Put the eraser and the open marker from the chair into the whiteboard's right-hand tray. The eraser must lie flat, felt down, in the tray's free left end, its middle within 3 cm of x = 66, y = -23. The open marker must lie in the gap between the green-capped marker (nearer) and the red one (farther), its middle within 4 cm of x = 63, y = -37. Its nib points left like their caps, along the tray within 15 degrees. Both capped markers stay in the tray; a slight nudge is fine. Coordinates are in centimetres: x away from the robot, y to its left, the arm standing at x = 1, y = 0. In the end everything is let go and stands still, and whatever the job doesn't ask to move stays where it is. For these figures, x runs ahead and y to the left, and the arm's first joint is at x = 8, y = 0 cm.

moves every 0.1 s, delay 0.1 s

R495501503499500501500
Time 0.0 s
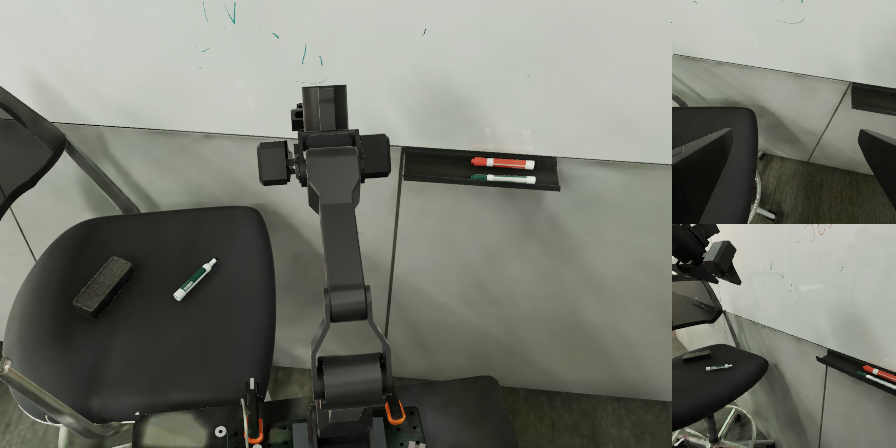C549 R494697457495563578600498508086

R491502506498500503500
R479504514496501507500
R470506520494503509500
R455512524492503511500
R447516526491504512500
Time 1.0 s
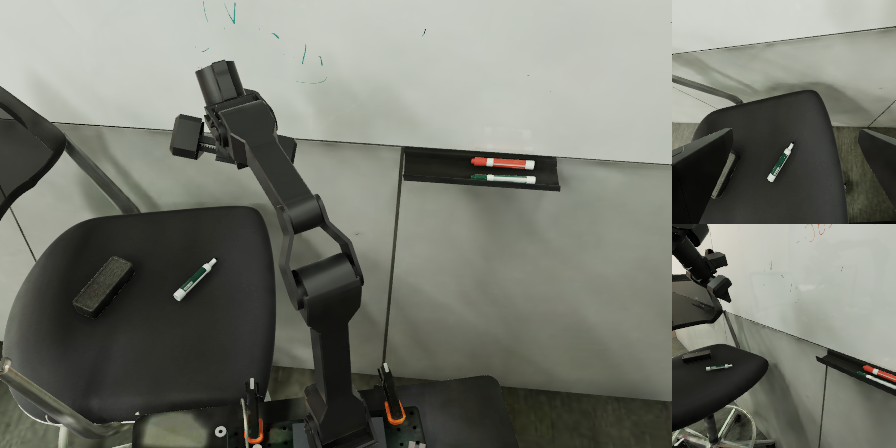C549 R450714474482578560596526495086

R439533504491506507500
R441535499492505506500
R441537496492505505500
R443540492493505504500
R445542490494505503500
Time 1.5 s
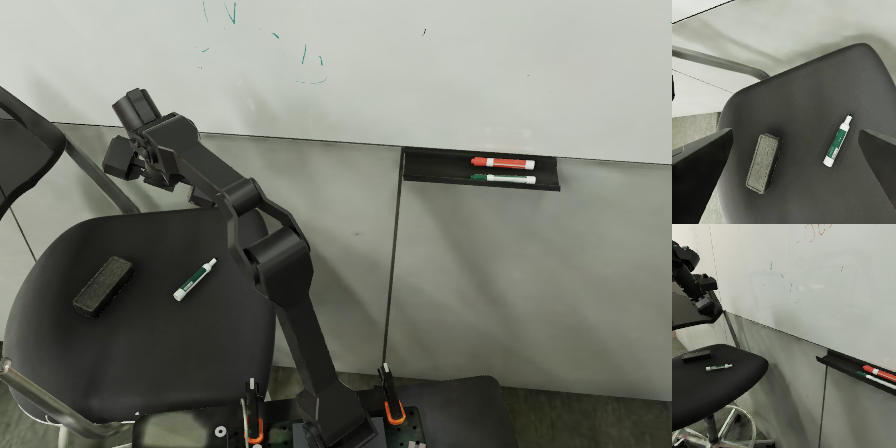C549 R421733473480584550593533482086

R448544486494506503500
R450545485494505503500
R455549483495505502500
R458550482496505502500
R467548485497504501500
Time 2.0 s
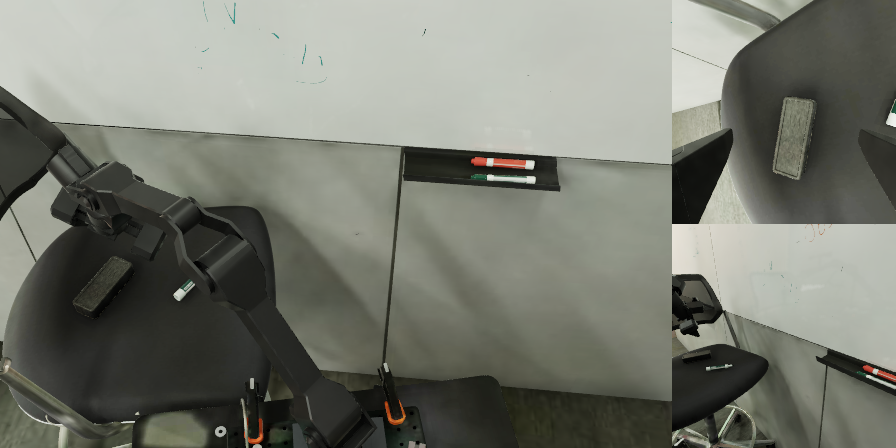C549 R397758465482588544590533471086

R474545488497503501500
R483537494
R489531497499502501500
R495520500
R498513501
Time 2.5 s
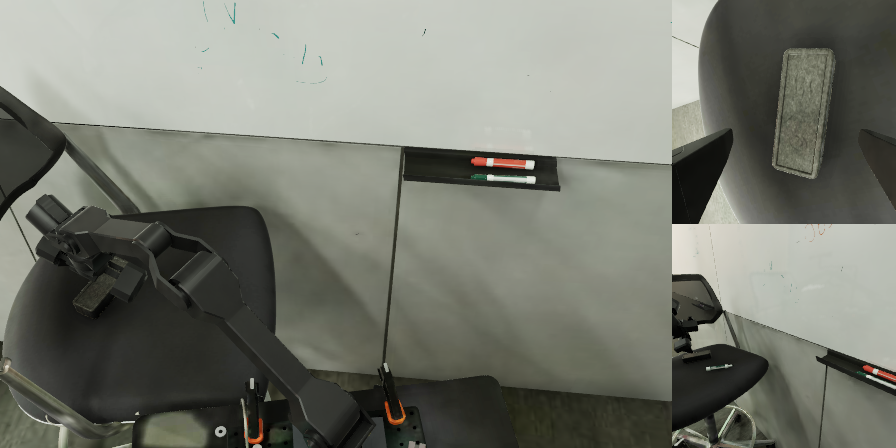C549 R390776461483590541589532466086

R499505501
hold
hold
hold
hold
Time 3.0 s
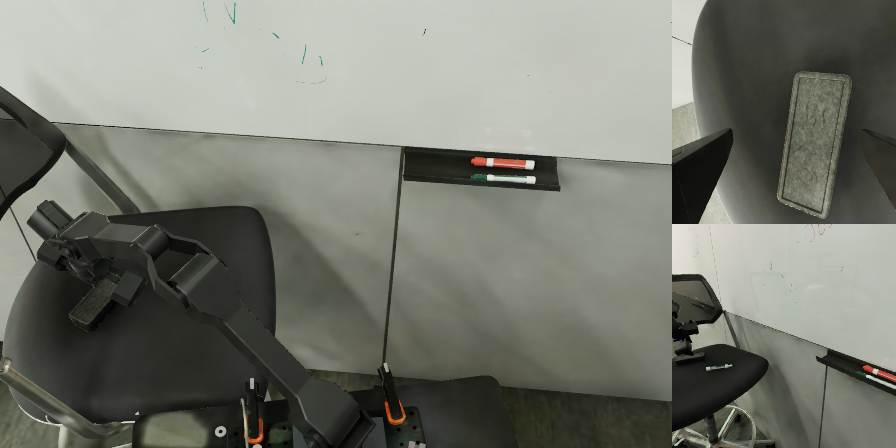C549 R389778461483589541588533466086

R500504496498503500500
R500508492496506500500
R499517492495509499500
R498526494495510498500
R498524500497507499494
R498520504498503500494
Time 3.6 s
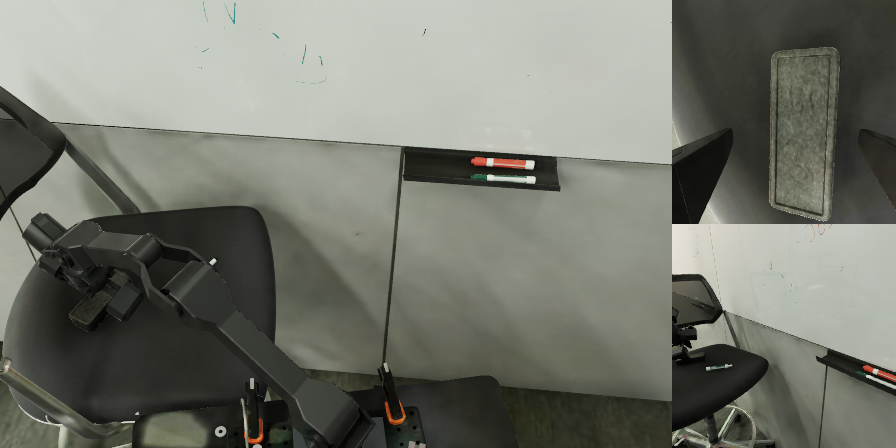C549 R389787458490592537583528452081

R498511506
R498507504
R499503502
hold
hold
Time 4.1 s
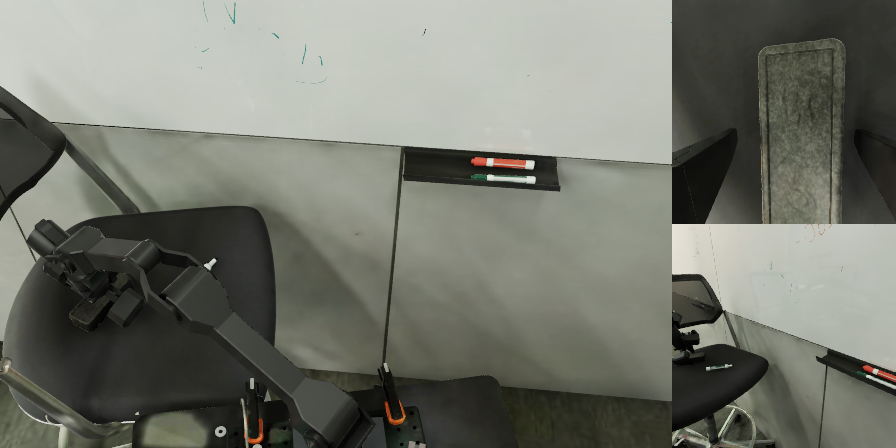C549 R389790459490593536583528452080

hold
R500500499500500500460
R500500500500501500460
R500500500500501500468
R500499500500500500483
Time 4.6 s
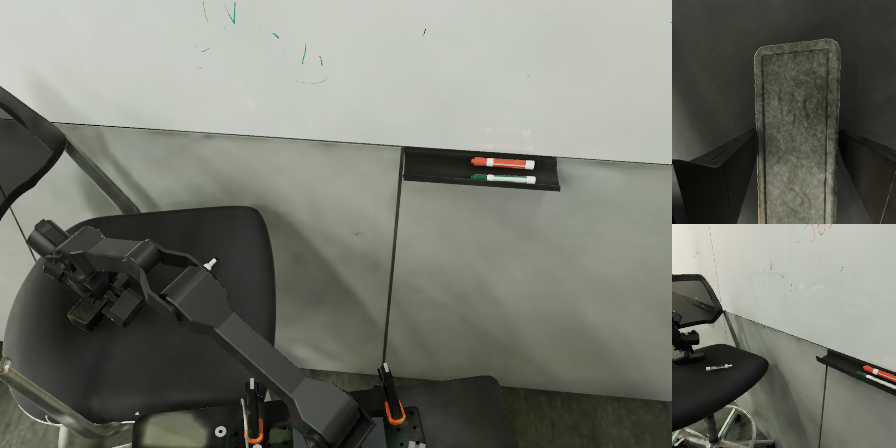C549 R389790459490593536583528452049

R500499500500500500485
R500499500501500500485
R500499500500500500485
R500494500
R501488501
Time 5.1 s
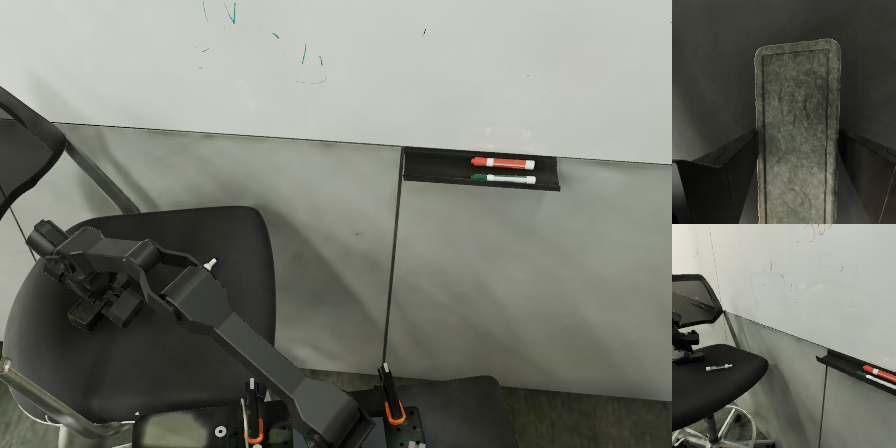C549 R389790459490593536583528452049

R505476502501501500490
R509465504501502501490
R519454511501504501490
R527449519501506502490
R538452527501509502490
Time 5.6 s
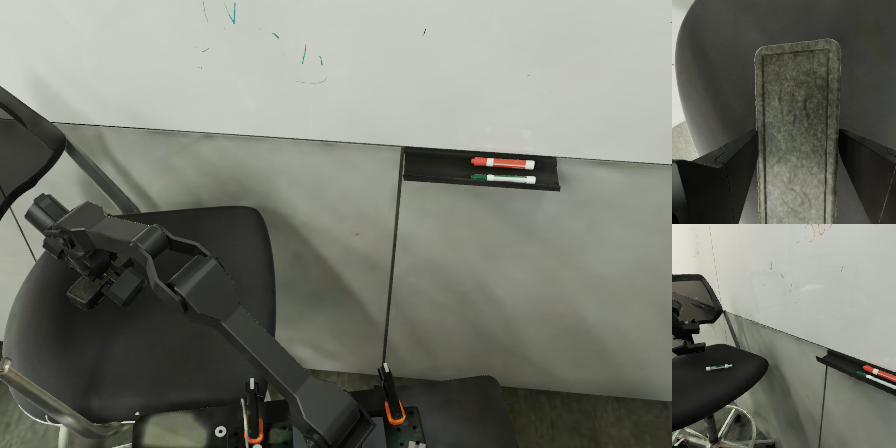C549 R395771464491592538580530448049

R543457531502510503490
R548464534502511503490
R551468535502512503490
R554473534502513503490
R556476534503513503490
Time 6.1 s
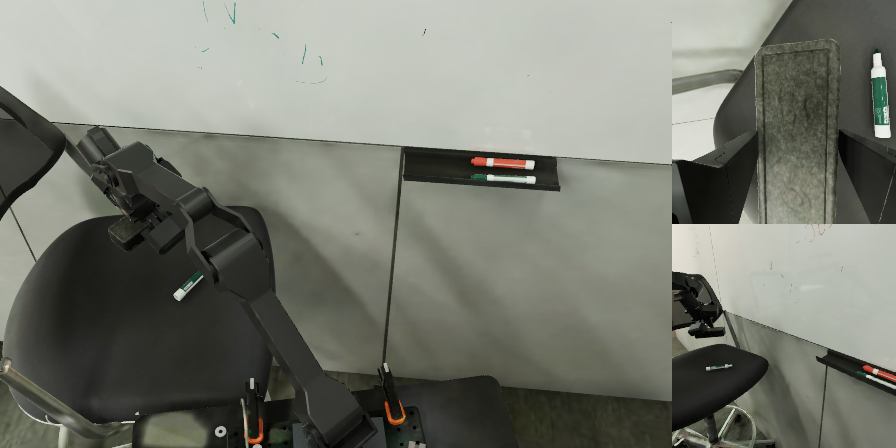C549 R419752481494590543566536434049

R557480532503513503490
R558481531503513503490
R561484528503513503490
R562485526504513502490
R564487523504514502490
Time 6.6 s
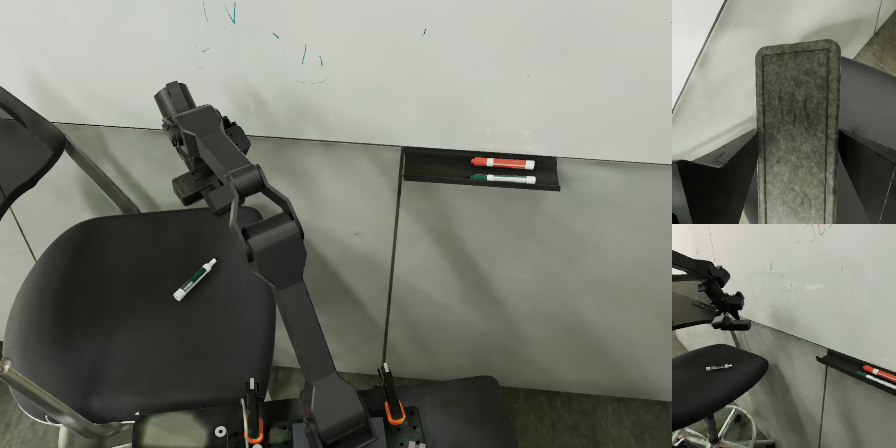C549 R449743497500587549547543423049

R565487521504514502490
R566488518504514502490
R567489516504513502490
R567490513504513502490
R568492510504514501490
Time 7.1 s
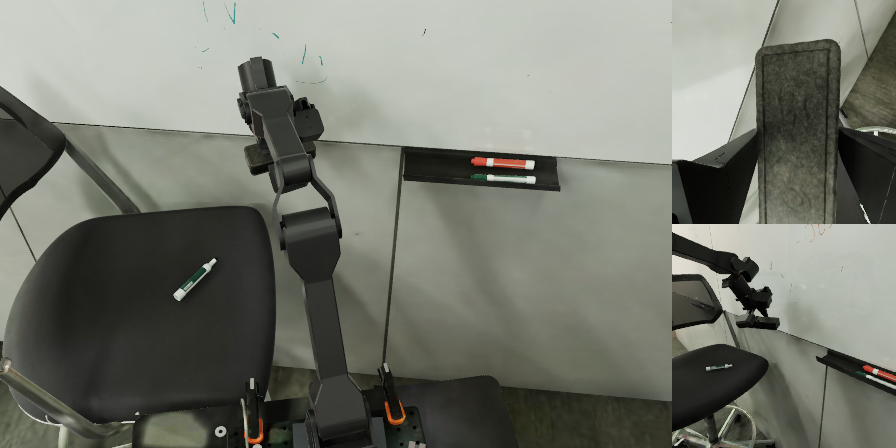C549 R483737506510583554526550418049

R569493507505514501490
R569493505505513501490
R569494503505513500490
R569497502504514500490
R568501501504513500490
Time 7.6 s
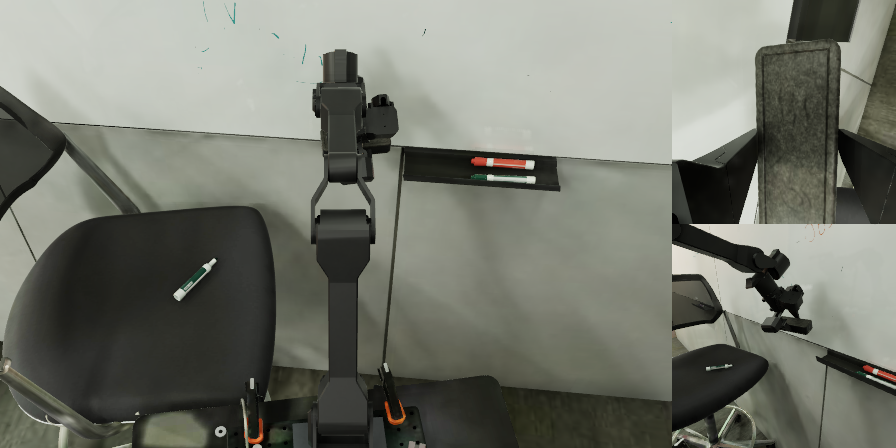C549 R518734508523579557506557418049

R568504501504513500490
R558510504503511500490
R549515507503509500490
R532518510502505500490
R522520511501503500490
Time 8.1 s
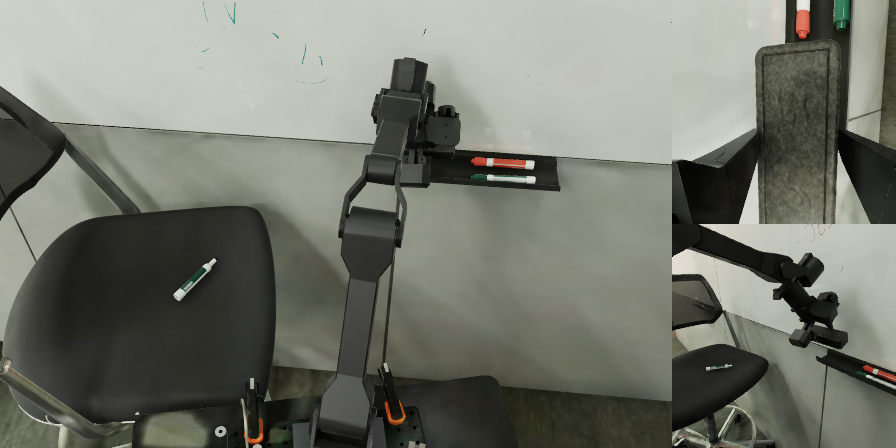C549 R545739510533576556491562422049

R509516509
R504511507
R501505503
hold
hold
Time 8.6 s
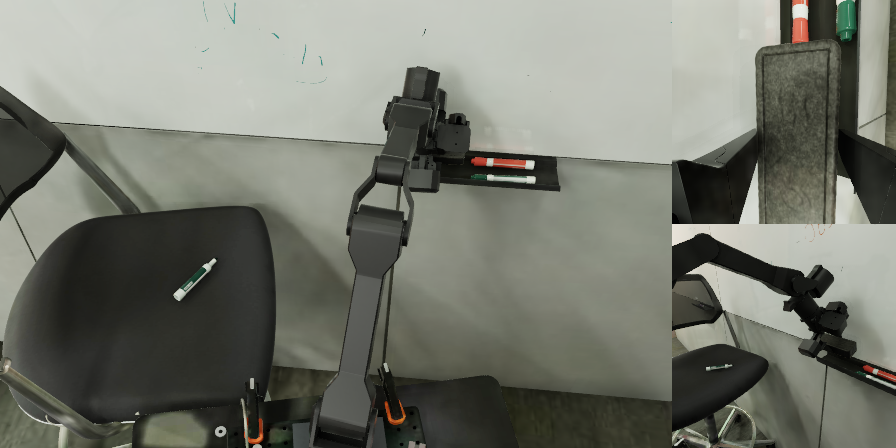C549 R548744513533576556490562422049

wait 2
R502505501497500501490
R505508502495499502490
R505512503495499501490
R504515503496499501490
R502515503497500501490
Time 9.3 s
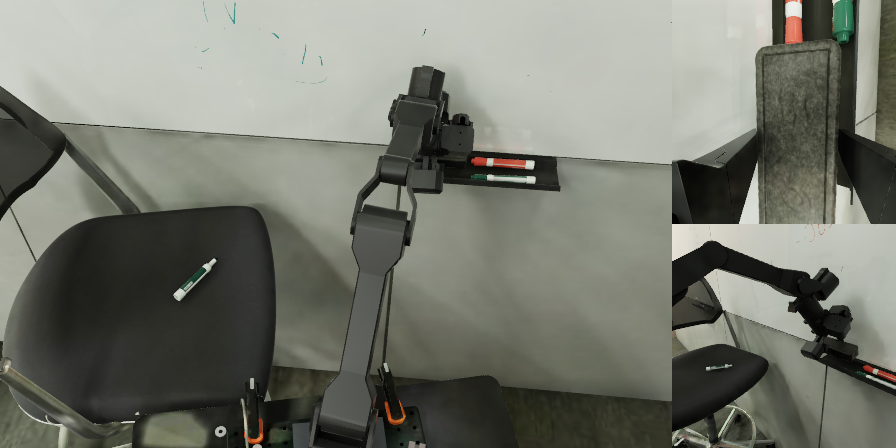C549 R549748514531580552490557418049

R501511503
R500506503
R500505501
hold
hold
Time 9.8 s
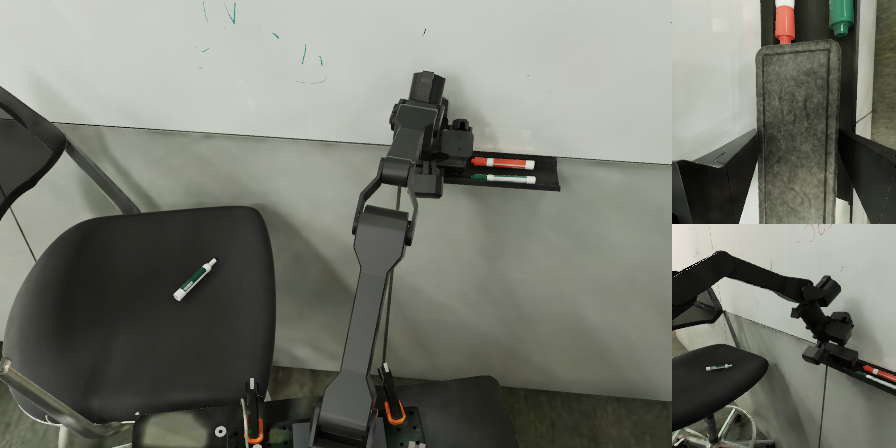C549 R550752515531581551490556418049

hold
hold
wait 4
R500499499500500500514
R499498500500500500509
R500496499500500500517
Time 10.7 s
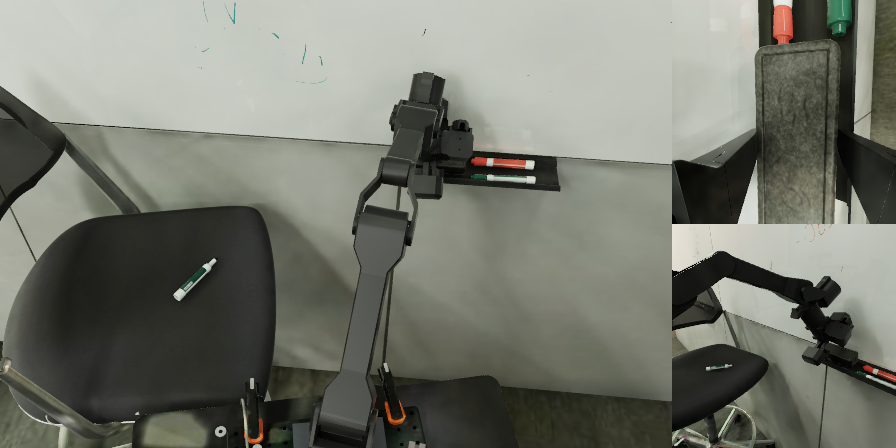C549 R550752515531581551490556418062

R500493498500500500505
R500490496500500500507
R499487495
R492478489499498500500
R486469484499497500500
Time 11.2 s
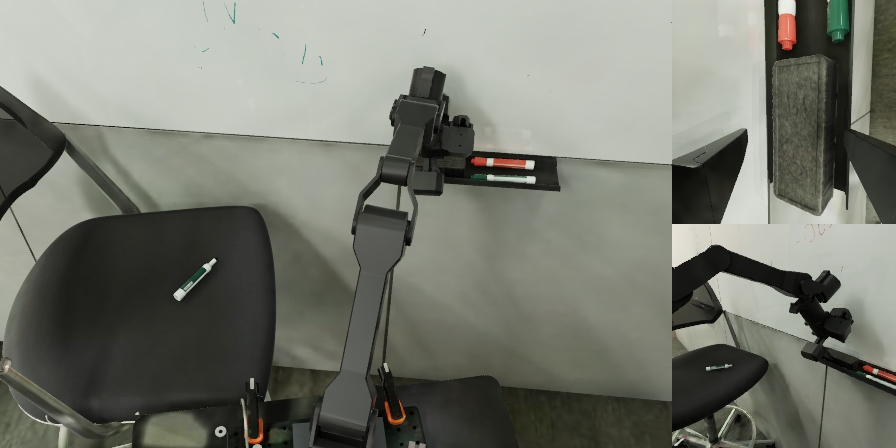C549 R549746512530581550490555417066

R468468482496493501500
R453472483494489502500
R439484485492485502500
R434492487492483502500
R431500487491482502500
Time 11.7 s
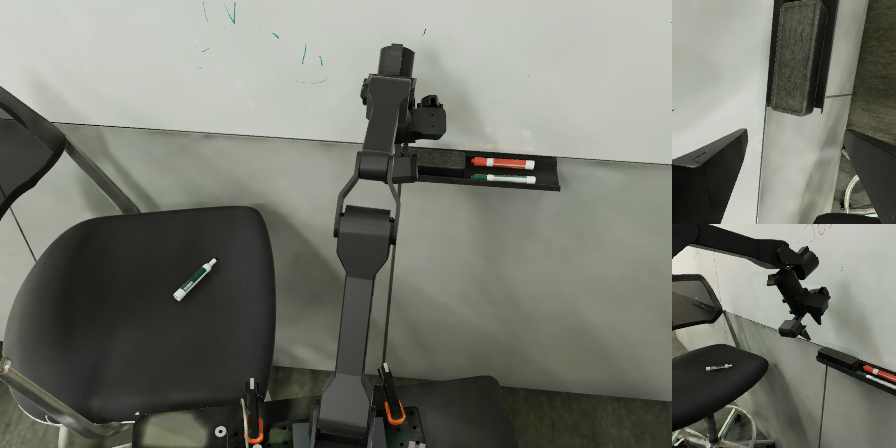C549 R525735505519587546506546412066

R431505487490482502500
R431508486491482501494
R432509485491482501494
R433512482490482500500
R434513480490482500500
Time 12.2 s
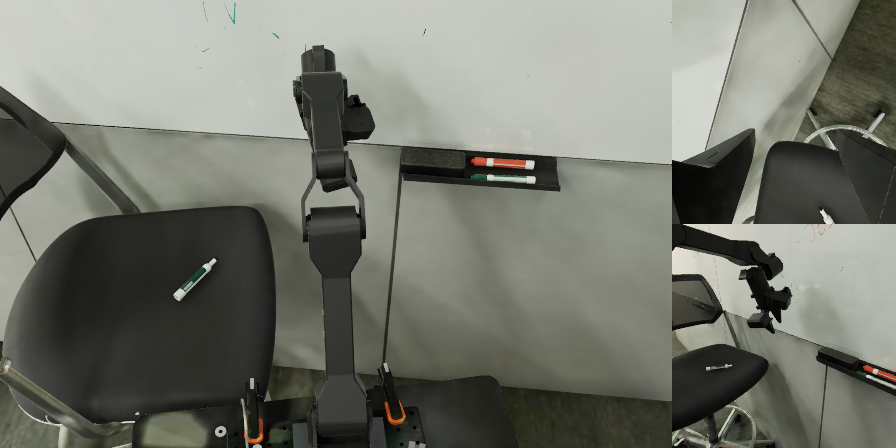C549 R490738497503594535533532411060

R435515477490482500500
R436516474490482500500
R438517472491482499494
R439519470491482499494
R442524469490482499500
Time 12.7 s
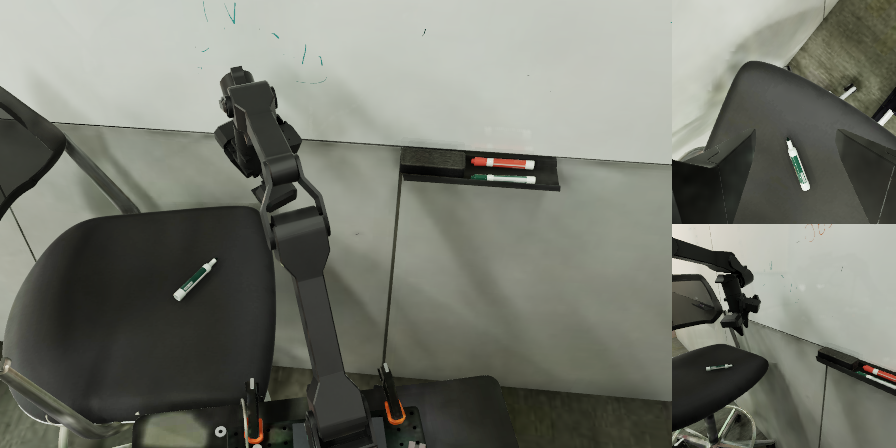C549 R459747484497598518560517422052

R444527469490482498500
R448533471491484498500
R451538473492485498500
R461541482494489499494
R471542489496492499494
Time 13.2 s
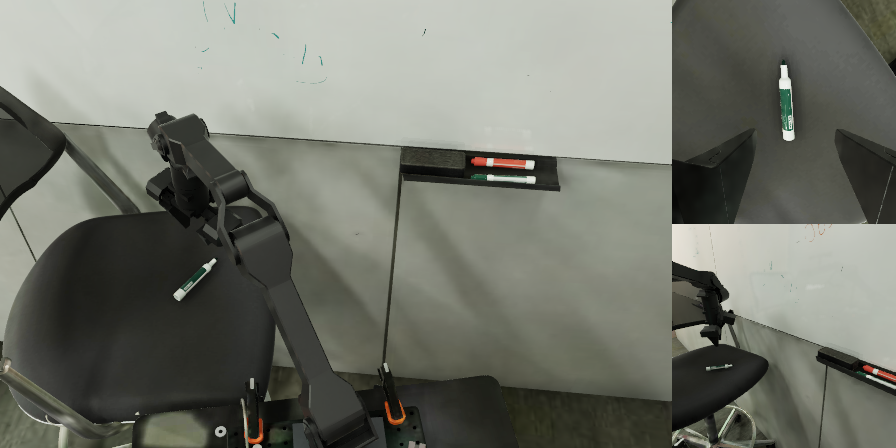C549 R433765470497600502579504439050

R482535497498495499500
R487529500499497500500
R493519502500499500495
R497512502
R499506502
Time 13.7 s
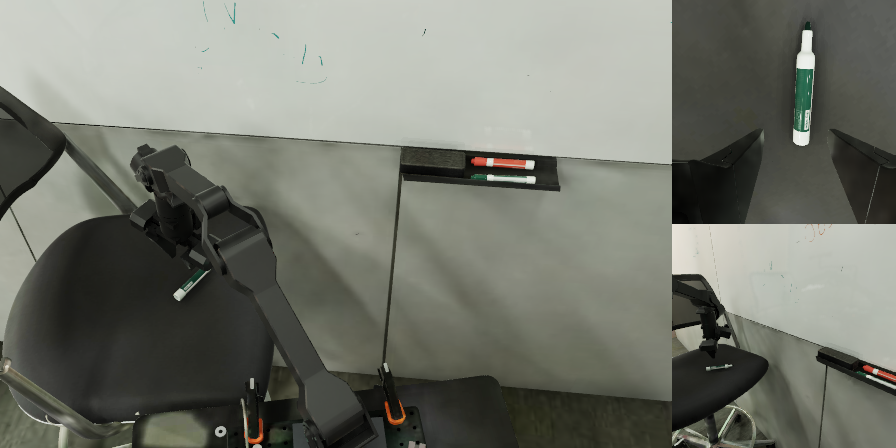C549 R428778469497600500582502443040

hold
hold
hold
R501505499
R503511499
R504522498500501501500
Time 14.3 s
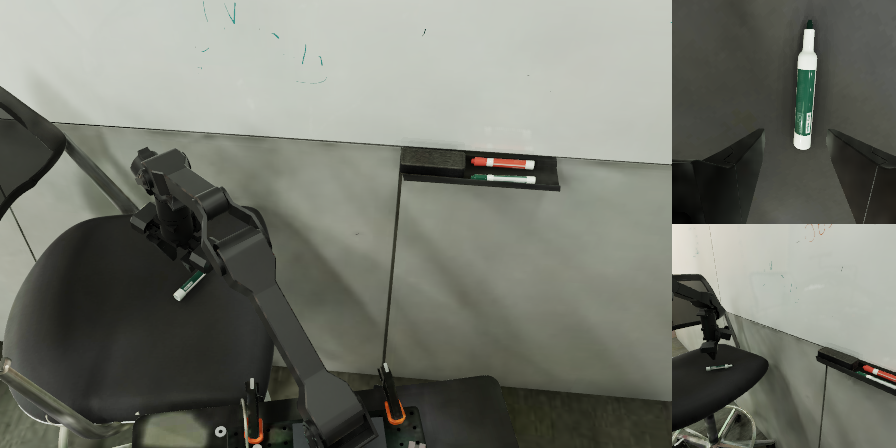C549 R428781469497600500582502443042

R504529499
R503528499
R501523500
R500515500
R500510499
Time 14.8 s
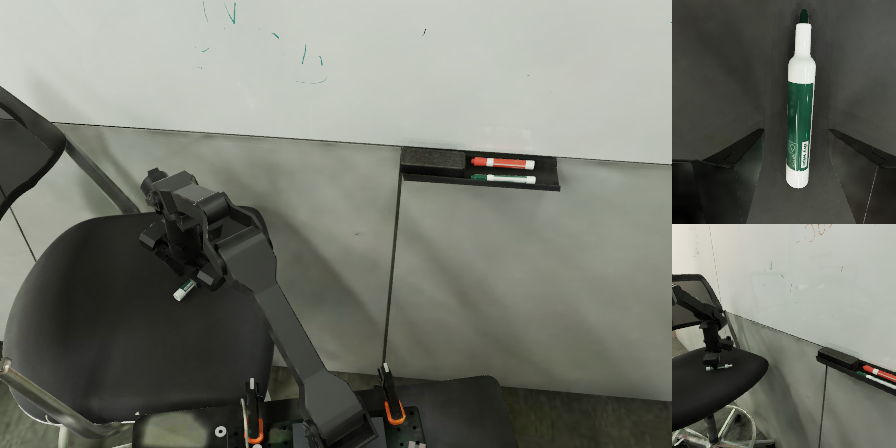C549 R430792469497600500581503442042

R500504499
hold
hold
hold
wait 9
R501500500500501500460
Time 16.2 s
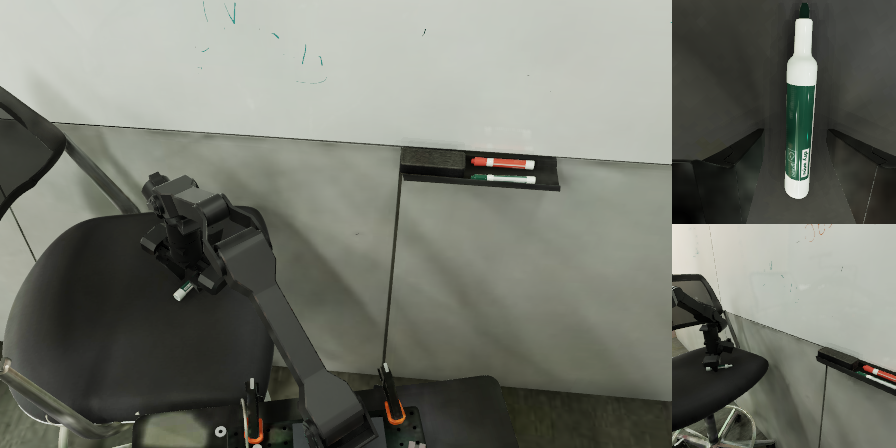C549 R430793469497600500581503442042

R500499500500501500460
R500500500500500500473
R499499501501500500487
R500500500500500500487
R500500500500500500487
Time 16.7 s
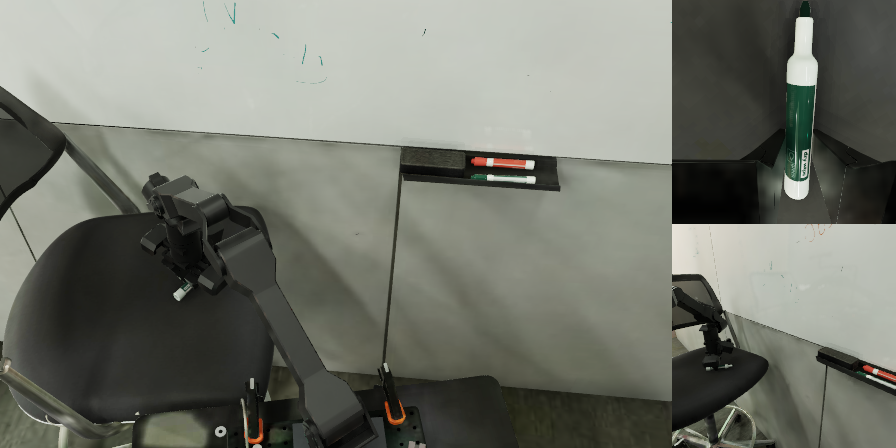C549 R430793468497600500581503442014

R500493501
R501489500
R504474502501498500490
R507463504502497501490
R517452512504491501490
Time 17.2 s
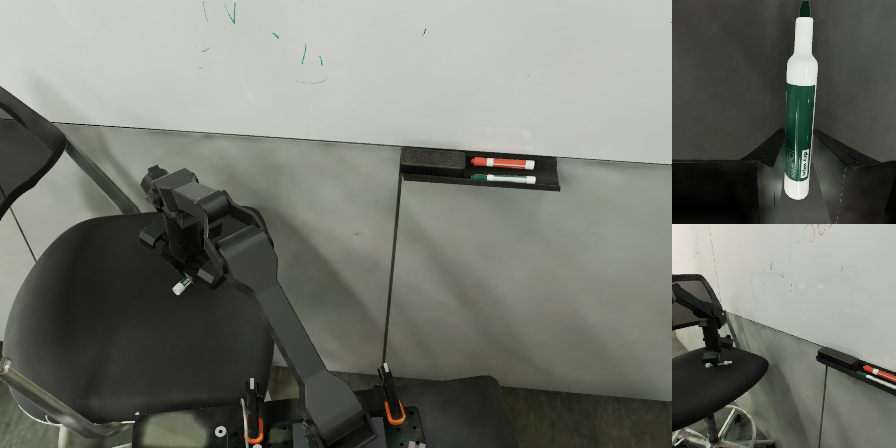C549 R431784469496600501582504443014

R526448517505486501490
R536453524507482501490
R541460528509480501490
R544468529511478500490
R546472530511477498490
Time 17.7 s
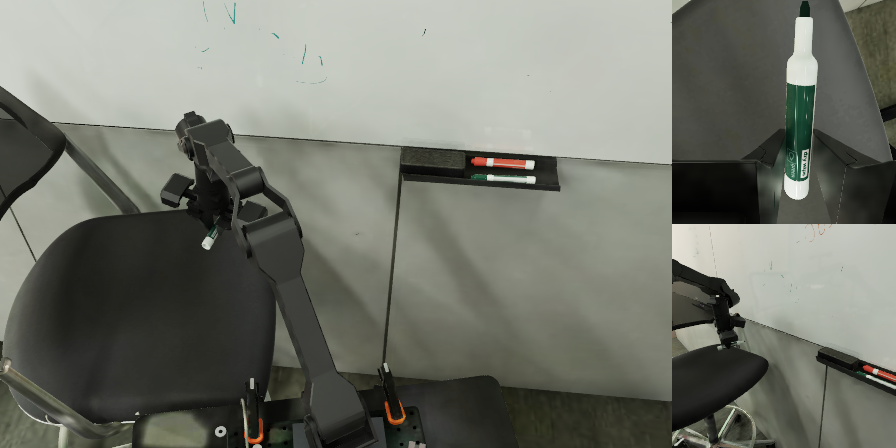C549 R448762481491599512595512472014

R548477530512477496490
R549478529512477495490
R551481527512478494490
R552483525512478493490
R554485523512478491490
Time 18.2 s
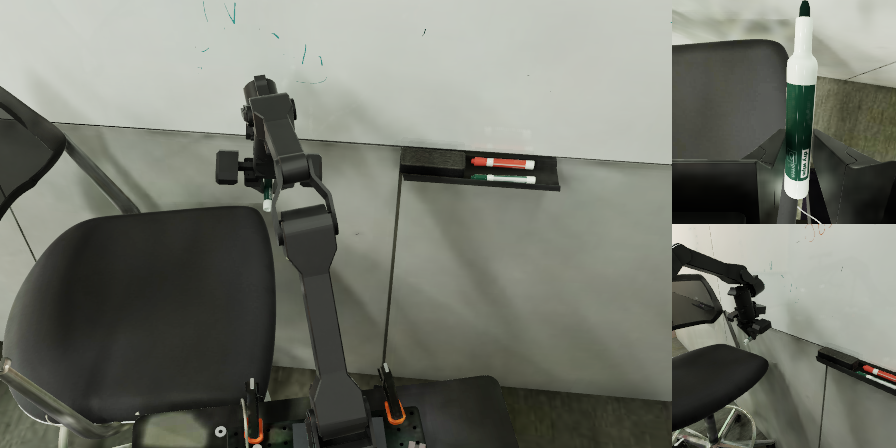C549 R473752495490595528599506513014

R555485521512479489490
R556486519512479487490
R557487517511479486490
R559488515511480485490
R560488512510481484490
